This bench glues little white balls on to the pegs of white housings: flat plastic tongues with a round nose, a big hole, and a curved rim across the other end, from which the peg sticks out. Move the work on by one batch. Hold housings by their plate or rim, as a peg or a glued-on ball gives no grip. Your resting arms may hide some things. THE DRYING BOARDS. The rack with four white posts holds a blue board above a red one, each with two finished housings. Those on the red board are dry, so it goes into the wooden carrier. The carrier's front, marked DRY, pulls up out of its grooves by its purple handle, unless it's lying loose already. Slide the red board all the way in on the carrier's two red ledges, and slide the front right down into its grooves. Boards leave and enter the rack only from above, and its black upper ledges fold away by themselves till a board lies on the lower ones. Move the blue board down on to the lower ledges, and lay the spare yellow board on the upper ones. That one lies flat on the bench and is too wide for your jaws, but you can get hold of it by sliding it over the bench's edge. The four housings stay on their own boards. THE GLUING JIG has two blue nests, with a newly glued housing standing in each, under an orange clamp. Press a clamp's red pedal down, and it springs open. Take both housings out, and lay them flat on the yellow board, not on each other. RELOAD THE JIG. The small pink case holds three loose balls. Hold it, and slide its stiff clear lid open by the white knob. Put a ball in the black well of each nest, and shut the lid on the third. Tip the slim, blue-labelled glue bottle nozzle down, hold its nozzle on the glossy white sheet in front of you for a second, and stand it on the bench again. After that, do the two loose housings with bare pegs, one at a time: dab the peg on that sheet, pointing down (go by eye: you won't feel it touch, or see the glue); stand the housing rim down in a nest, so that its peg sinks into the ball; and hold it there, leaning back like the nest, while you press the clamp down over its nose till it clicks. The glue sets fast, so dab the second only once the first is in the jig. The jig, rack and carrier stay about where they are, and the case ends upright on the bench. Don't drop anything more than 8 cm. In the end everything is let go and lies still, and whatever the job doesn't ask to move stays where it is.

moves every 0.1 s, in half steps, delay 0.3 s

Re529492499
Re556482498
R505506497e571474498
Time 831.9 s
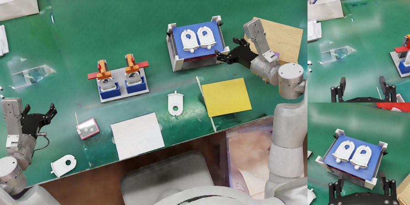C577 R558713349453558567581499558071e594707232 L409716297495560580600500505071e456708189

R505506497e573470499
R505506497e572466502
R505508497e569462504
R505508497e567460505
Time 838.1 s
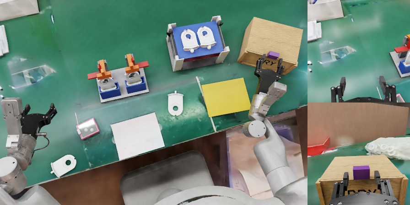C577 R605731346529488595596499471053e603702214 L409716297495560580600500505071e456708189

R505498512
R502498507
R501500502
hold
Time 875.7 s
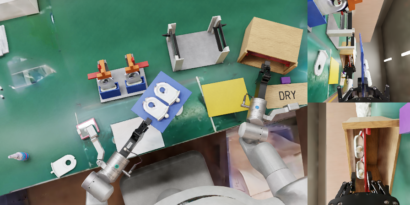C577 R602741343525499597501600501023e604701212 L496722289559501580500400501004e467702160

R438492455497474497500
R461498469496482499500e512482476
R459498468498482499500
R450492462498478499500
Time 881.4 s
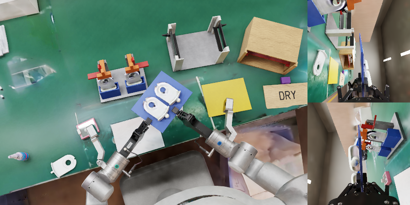C577 R514722296419502559501600499004e624687210 L497722289560500580499400501004e467702160

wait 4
L498500499500500500540
L500500500500500500540
L481496476499500502540
L462494455499500502540
L470494459499502502528
R511502528500510500497 L485480502496502509516
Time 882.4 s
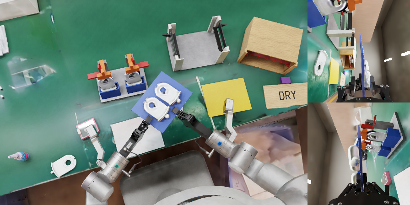C577 R514722296419502559501600499004e624687209 L496722289559501581500400501030e467702160

R524504556500520500497 L488460538493502519500
R534504575500526500497 L485444556496504524500
R522500549500516500497 L493458535499502512500
R520500549502516501497 L494464531501502513500
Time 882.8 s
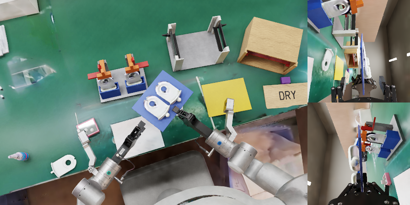C577 R515722299422502562501600498004e623687209 L490721285559508580506400506070e464699156

R529502563502522501497 L495472536495502519500e476514537
R533502577502528501497 L492458545498504524500e468518551
R520500549500518500497 L501472527500504515500
R521498547500516500497 L500474525500502515500
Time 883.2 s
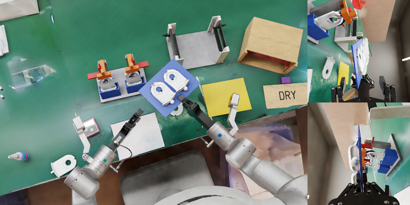C577 R520723309431502572502600498004e619691209 L488715293558520579519402510070e463703163

R529500562500522500497 L499480529494502521500
R536500576502526501497 L498466539498504524500
R520498549501516502497 L504474526501504513500
R522500549501516502497 L504478524503502513500
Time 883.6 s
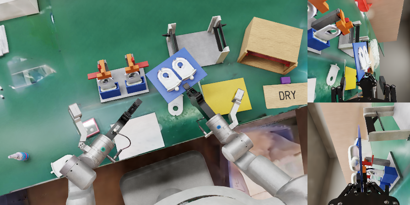C577 R524724318440503580502600498004e615694209 L486713298555529578531406513070e459705169

R529504562500522500497 L502486525498502522500e477502539
R536502576502526501497 L500476533500502525500e474504553
R520496549502516501497 L503480521502502515500
R520496549502516501497 L505484520502502515500
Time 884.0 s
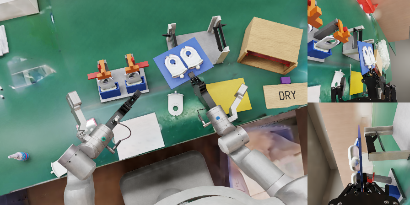C577 R530725330453502588501600498004e609698211 L484709305550540577546412516070e456707179

R527500561502522501497 L502490523501502521500
R534500575502526501497e445526529 L503484530502500525500
R520496549502516501497 L506490518500502515500
R518506542501516502497 L507490520503502519500
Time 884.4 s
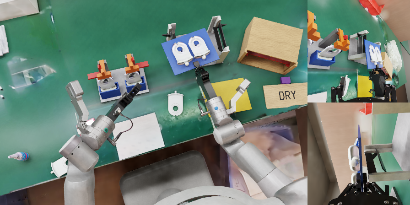C577 R536726341465502594501600498004e603702215 L483707310543547577558420517070e452707187

R523520547500518500497 L498496531503498534500
R517512538500512500497 L503494534507498537500
R506498518 L506496533507498537500
R503496505 L507506529509498537500
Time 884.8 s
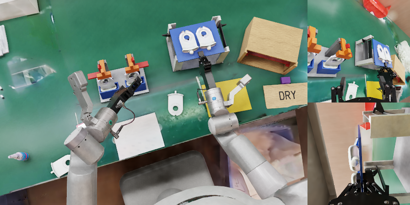C577 R540728351477502597501600498004e595706219 L481706315533554578571431518070e451707194

R503498503 L509508527511498536500
R503498503 L511518520512496534500
R503498503 L512522518514496535500
R503498503 L513530512516496533500
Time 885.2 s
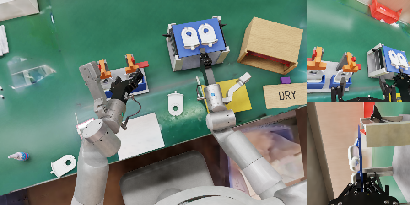C577 R541729354480502598501600498004e593707221 L480706322514556582586452518070e450707201

R503498503 L512534509518496534500
R503498503 L515544504518496532500
L516550502519496530500
L518560494521496528500
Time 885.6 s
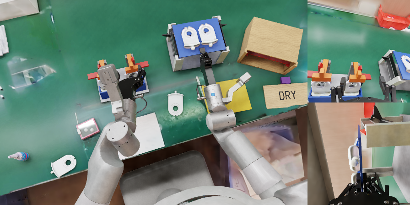C577 R541729354480502598501600499004e593707221 L479710326495546589594473519070e448706201

L517562490521496524500
L517552490510498515500
L515540491506500510500e519506491
L513532491508500508500
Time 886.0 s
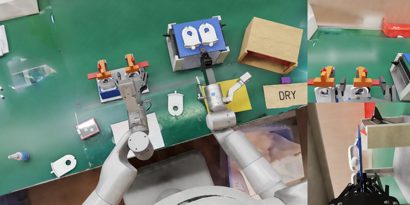C577 R542729354481501598501600499004e593707221 L480717327482527595597490521070e447706199

L511536489507498506500
L511530490505500505500
L510524492503500505500
L508520494
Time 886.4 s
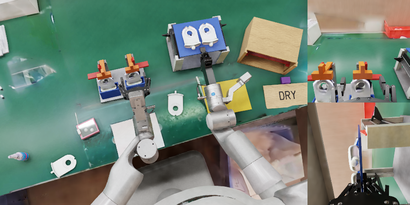C577 R542729354481501598501600499004e593707221 L481724325478518596597496523070e450707197

L510516494501500502500
L510514494503500503500
L510518494503502503500
L507518496501502502500
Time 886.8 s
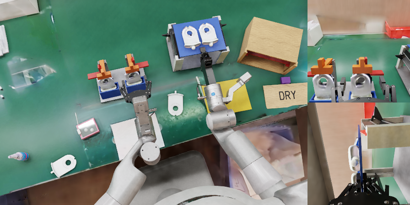C577 R542729354481501598501600499004e593707221 L482728324477514596597499524070e452707197

L507512496
L507506498
L507504498
L506504500
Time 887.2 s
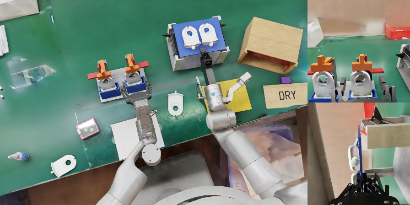C577 R542729354481501598501600499004e593707221 L482730324476511596597500524070e452708197

L506504500
L506504500
L506502500
L507502498
L504502499
L504502499
L504502499
L504502499
L504502499
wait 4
R499510502502500501497
R499518504504500501497
R498532501
R496538501
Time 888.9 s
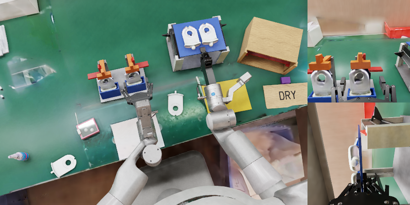C577 R542729354481501598501600499004e593707221 L483731323477512597597500523070e453708197

R496526499
R498526499
R498526499
R499530498
